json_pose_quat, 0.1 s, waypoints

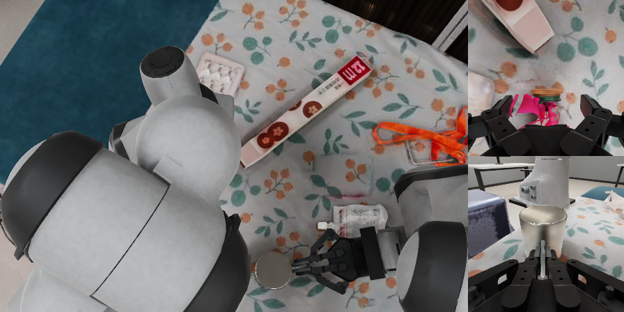R 183 -28 44, -58 74 -34, 79 62 0, 5. L 284 254 44, -8 -21 -97, -88 -44 17, 85. Camera 55 52 1091, 24 13 -96, 49 -87 0
{"right": {"position": [0.183, -0.028, 0.044], "rotation": [0.516, -0.357, -0.737, -0.253], "gripper": 0.005}, "left": {"position": [0.284, 0.254, 0.044], "rotation": [0.112, 0.847, -0.519, 0.020], "gripper": 0.085}}

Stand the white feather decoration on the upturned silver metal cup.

{"right": {"rotation": [0.516, -0.355, -0.737, -0.255], "gripper": 0.000}, "left": {"position": [0.281, 0.254, 0.033], "rotation": [0.109, 0.848, -0.518, 0.015]}}
